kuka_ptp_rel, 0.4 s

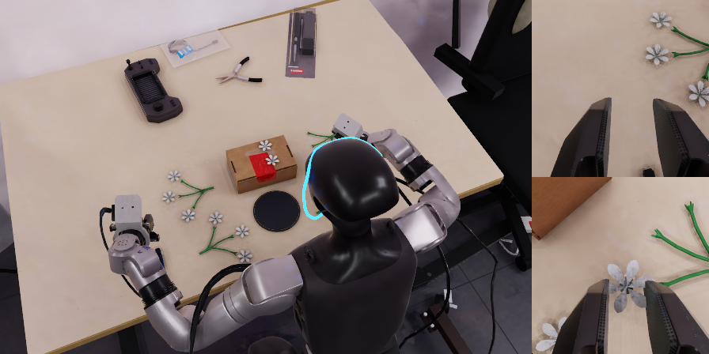R joints -34 -48 9 -3 27 54 37, 347 -160 47, 55 49 -68, 65 -76 -3, 22. L joints -13 53 30 -2 -20 50 -49, 308 315 94, 77 -26 -58, -31 -95 1, 27. Camera -301 267 1070, 52 -20 -83, -36 -93 0

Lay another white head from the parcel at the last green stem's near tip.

R: PTP_REL {A1 2.21, A2 -0.13, A3 -0.01, A4 1.39, A5 -0.69, A6 -3.38, A7 0.66}
R: GRIP(11.5)
L: GRIP(26.7)
